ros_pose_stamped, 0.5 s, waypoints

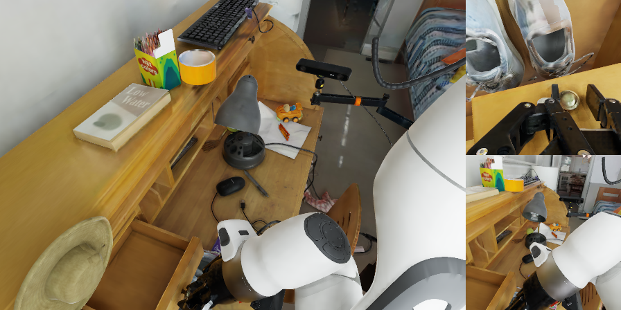R 486 349 193, 56 29 -78, -10 95 29, 34. Camera 341 440 776, 30 -61 -74, -90 -44 0
pose: {position: {x: 0.4858, y: 0.3491, z: 0.1931}, orientation: {x: -0.003, y: 0.943, z: 0.153, w: 0.295}}
gripper: {position: 0.0338}

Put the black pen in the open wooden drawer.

pose: {position: {x: 0.4895, y: 0.3460, z: 0.1937}, orientation: {x: 0.001, y: 0.945, z: 0.150, w: 0.291}}
gripper: {position: 0.0558}
